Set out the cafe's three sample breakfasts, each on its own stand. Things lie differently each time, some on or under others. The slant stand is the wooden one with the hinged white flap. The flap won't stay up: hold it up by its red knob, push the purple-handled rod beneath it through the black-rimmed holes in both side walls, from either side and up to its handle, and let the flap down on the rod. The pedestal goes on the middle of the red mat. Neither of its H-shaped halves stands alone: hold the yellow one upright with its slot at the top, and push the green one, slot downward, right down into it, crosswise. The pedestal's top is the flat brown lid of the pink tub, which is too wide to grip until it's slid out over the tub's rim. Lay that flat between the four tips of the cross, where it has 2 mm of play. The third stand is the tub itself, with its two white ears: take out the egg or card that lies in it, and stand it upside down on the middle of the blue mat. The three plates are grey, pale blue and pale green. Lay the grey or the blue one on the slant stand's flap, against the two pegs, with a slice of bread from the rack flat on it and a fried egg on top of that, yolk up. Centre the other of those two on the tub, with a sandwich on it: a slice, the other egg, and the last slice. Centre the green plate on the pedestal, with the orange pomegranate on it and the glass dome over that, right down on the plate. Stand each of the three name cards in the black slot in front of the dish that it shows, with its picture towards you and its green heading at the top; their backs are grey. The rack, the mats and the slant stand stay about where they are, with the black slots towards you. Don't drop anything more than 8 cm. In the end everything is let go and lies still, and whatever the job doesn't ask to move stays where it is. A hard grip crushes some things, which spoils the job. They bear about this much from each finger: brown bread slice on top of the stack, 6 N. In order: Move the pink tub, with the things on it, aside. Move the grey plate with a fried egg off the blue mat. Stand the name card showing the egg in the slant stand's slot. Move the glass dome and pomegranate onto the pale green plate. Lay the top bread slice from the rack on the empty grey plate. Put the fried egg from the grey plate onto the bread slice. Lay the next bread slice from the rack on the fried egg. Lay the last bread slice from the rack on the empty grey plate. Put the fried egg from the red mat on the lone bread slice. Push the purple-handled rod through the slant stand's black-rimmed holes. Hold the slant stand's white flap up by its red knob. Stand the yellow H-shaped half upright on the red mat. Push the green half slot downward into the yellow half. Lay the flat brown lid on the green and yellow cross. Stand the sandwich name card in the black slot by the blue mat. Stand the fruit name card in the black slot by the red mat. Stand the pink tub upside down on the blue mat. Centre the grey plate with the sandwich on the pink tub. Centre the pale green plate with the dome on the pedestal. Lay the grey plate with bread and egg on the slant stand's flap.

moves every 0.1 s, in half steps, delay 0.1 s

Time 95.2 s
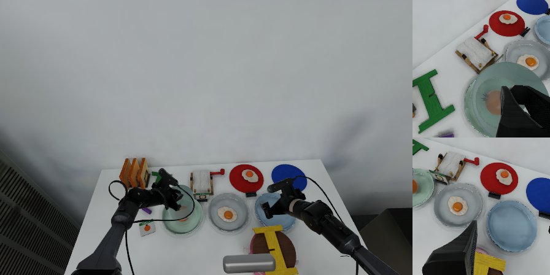C546 R561685351479575563593495537097 L470694361549571550572500431022

R558490494502518501500
R558488494502516501500
R566488493502520501500
R582482493502524501500
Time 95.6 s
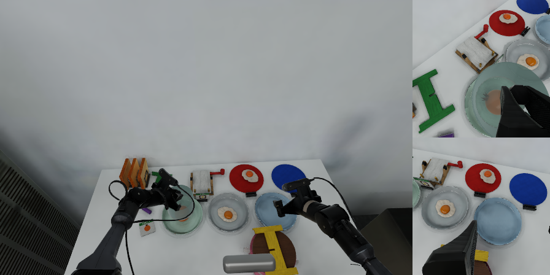C546 R573682350486573566597496525097 L470694361549571550572500430022

R556490493500516500500
R558490494500516500500
R566486493502518501500
R576484493503522502500
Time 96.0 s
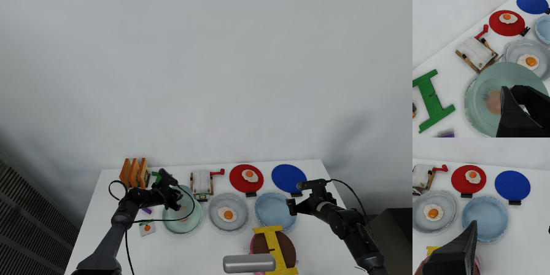C546 R584680349493573568599497513097 L470694361549571550572500430022

R554486496502516501500
R547488499502514501500
R543490500502512501500
R543490500503512500500
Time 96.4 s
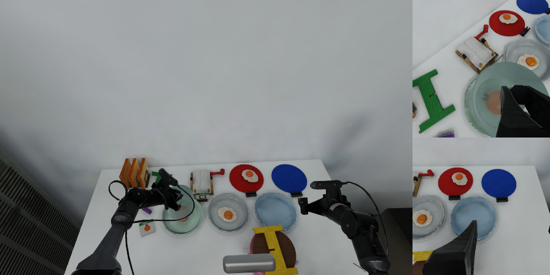C546 R594679347499572569600498503097 L470694361549571551572500430022

R534490501503510500500
R530490501503508500500
R524490501502506501500
R522492502
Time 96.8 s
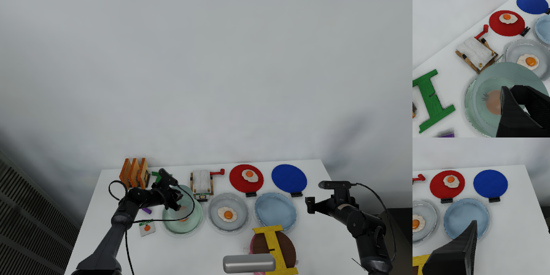C546 R600678347503571570600498497097 L470694361549571551572500430022

R519492502502504501500
R519492502503504500500
R519492502503506500500
R513494503
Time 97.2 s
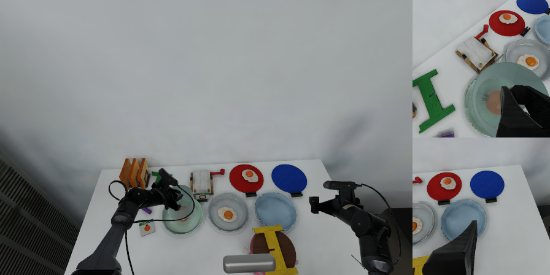C546 R603678346505571571600499495097 L470694361549571551572500430022

R508494503
R503496505
R503496505
R503496505
R503496505
R503496505
R502496504
R502498504
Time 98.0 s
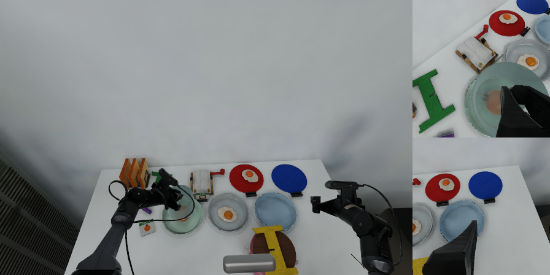C546 R603677346505570571600499493097 L470694361549571551572500430022

R503498502
hold
hold
hold
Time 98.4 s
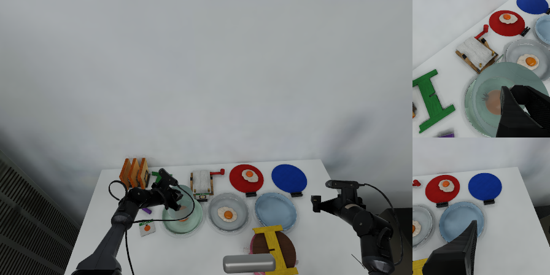C546 R604676346506570572600499493097 L470694361549571551572500430022

hold
L499520502
L499540502
L499556502
L500568503
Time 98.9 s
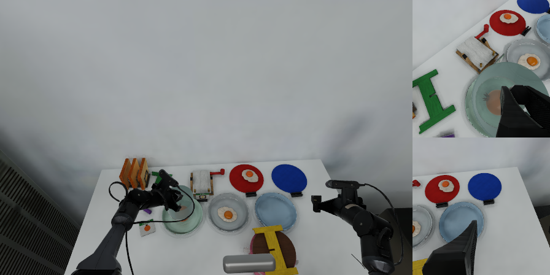C546 R604676346506570572600499493097 L470696361549570551572501430022

L502570504497500498490
L502564504
L502550501
L501542498
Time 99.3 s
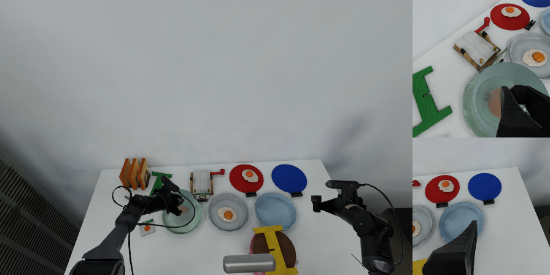C546 R604676346506570572600499493097 L470705362549570552572501430022

L502538497
L502530497
L502530497494502498490
L504530495494502498490
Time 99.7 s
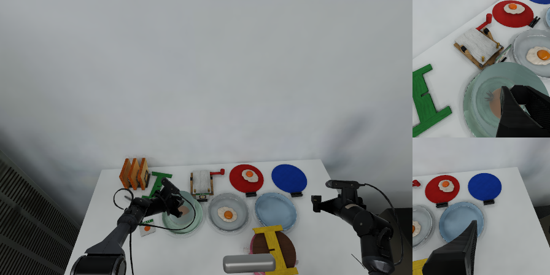C546 R604676346506570572600499493097 L470708363549570553572502431022

L503530492494502498490
L503530492
L502530494
L502530494
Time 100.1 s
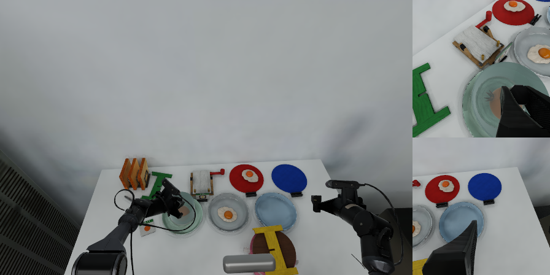C546 R604676346506570572600499493097 L470711363549570552572501431022

L502524494
L503520492
L503516492
L503516492
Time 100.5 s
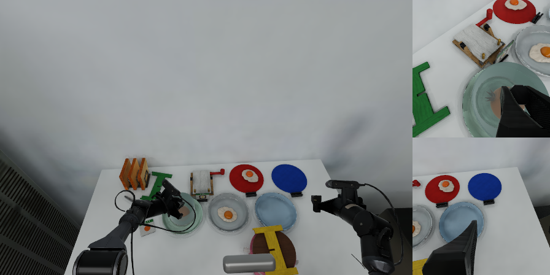C546 R604676346506570572600499493097 L470712363549570553572502431022

L503516492494502498490
L503516492494502498490
L503512492497502498525
L502508494497502498525
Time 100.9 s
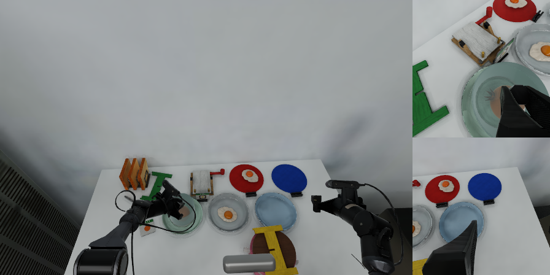C546 R604676346506570572600499493097 L470713363549570552572501431024

L504502495498502499520
L502506494
L501506496
L500506497
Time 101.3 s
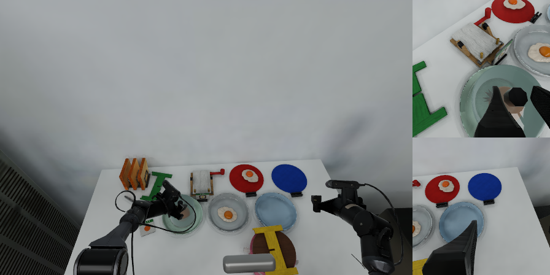C546 R604676346506570572600499493097 L471713363550570551572500430046

L500504497
L500504497
L500504497
hold
hold
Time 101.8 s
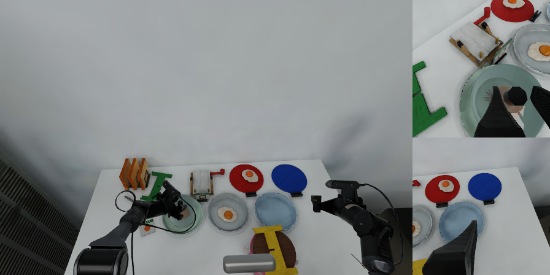C546 R604676346506570572600499493097 L471713362550570551571500430046

L491482493
L482462484
L468440485505492504500
L459422494511488509500
L453428511516478518496
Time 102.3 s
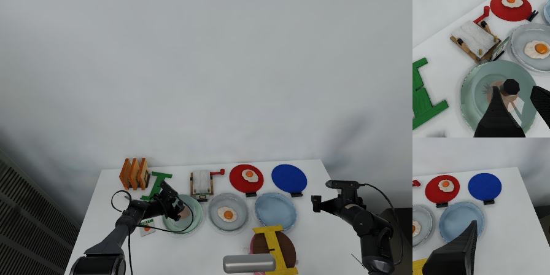C546 R604676346506570572600499493097 L468709359548571551572500431046

L449442523520472523500
L437458535522464524493
L432466541526460525495
L428472543527458521500
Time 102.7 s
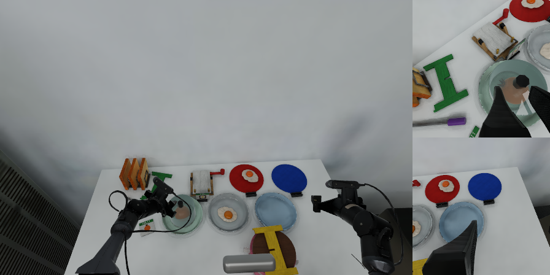C546 R604676346506570572600499493097 L460702362532572561580513442039

L427478542528458519500
L424486542530458516500
L420488544534458511500
L417496547535460504492
